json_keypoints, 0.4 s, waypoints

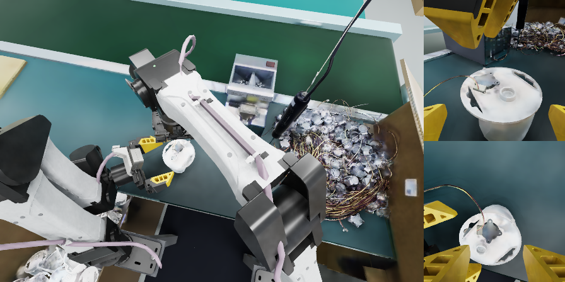R 294 137 120, 7 8 -99, 34 -94 -5, 49. L 242 177 60, 61 -79 -8, -79 -61 2, 94. Camera 91 1 596, 40 10 -91, 23 -97 -1
{"right": {"points": [285.7, 127.8, 238.9, 282.1, 169.3, 121.3, 305.4, 104.9, 117.8]}, "left": {"points": [168.6, 271.4, 70.2, 196.5, 141.8, 61.8, 286.7, 211.6, 59.2]}}

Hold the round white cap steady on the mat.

{"right": {"points": [284.1, 127.6, 238.8, 282.4, 169.2, 121.2, 305.1, 105.0, 117.9]}, "left": {"points": [171.8, 270.6, 70.0, 198.6, 140.8, 61.4, 289.4, 209.7, 59.5]}}
